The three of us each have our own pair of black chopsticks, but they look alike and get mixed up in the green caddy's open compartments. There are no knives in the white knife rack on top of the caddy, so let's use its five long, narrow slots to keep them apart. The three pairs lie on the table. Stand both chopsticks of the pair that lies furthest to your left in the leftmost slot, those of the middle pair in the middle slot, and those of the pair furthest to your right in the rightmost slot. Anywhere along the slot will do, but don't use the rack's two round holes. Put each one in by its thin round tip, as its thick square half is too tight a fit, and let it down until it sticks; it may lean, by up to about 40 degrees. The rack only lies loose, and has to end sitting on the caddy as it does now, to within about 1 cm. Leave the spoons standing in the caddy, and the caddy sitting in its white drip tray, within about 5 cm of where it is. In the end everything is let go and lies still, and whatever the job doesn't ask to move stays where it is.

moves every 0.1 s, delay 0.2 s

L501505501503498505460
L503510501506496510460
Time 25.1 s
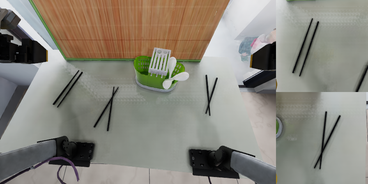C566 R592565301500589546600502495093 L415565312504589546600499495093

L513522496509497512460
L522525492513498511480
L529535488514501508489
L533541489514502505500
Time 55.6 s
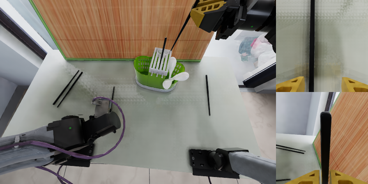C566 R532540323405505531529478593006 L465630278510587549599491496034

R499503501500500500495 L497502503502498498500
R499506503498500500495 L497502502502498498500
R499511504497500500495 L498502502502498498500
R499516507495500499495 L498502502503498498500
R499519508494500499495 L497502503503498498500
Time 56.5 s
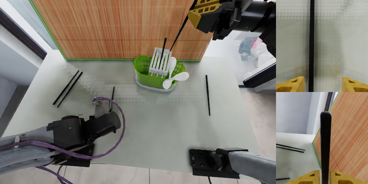C566 R531543325405506530529479594006 L465630278510587549599491496034

R498519505494500500495 L497502502502498498500
R497519506494499499495 L497502502502498498500
R496519506493499499495 L497502502502498498500
R497517505494499500495 L497502502502498498500
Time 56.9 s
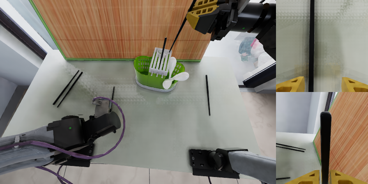C566 R531544326405507530528481594006 L465630278510587549599491496034

R498512502495500500495 L497502502502498498500
R499511501495500500496 L497502502502498498500
R499511501496500500496 L497502502502498498500
R499510501496500500496 L497501503502498498500
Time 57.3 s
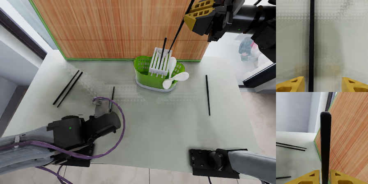C566 R530546327405507529528482594006 L465631278510587549599491496034

R499511501495500500496 L499499503502498498500
R499511501496500500496 L500497503502498498500
R499511501496500500496 L500498502
R499511501496500500496 L500498502
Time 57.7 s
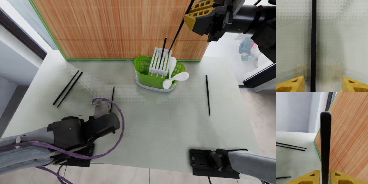C566 R530546327405507529528482594006 L464631278511587549599490496034

R499511501495500500496 L500498503
R499511501495500500496 L499498503
R499511501496500500496 L499498503
R500511501496500500496 L499498502
R500510501496500500496 L499498502
R500511501495500500496 L499498502
R500510501496500500496 L499498502
R500510501496500500496 L499498502
R500511502495500500496 L499498503
R500511502495500500496 L499498503
R500511502495500500496 L499498502
R500511502496500500496 L499498502
R500511502495500500496 L499498502
R500510502495500500496 L499498503
R500510501495500500496 L499498502
R500510502495500500496 L499498502
R500504499497501500496 L499498502
R500497497500501500496 L499498503
R503497498 L499498502
R506497499500502500496 L499498502
R507496499 L499498502
R506497499 L499498503
R505497499 L499498502
R505497499 L499498502
R505497499 L499498502
R505497499 L499498503
R505497499 L499498503
R505497499 L499498502
R503497498 L499498502
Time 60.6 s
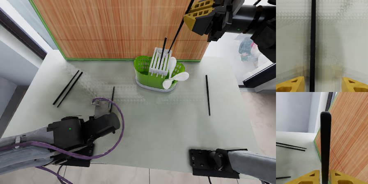C566 R531546327405507530528482594006 L465631278511587549599490496034

R501497497 L499498502
R500497497 L499498503
R500497497 L499498502
R500497497 L499498502
R500497497 L499498502
R500496497 L499498502
